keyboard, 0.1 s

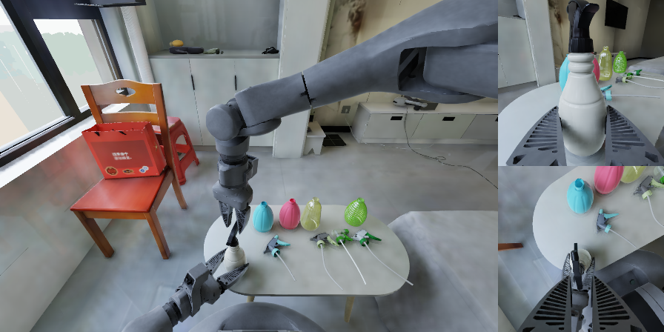R -45 494 380, -3 100 -2, 86 2 -51, 36. L -49 682 383, 63 26 74, 76 0 -65, 81. Base. Camera 734, 0 59 81, 100 1 0

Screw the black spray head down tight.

R> a2 f10 s1 z2 L> x40 B 0 0 0.1
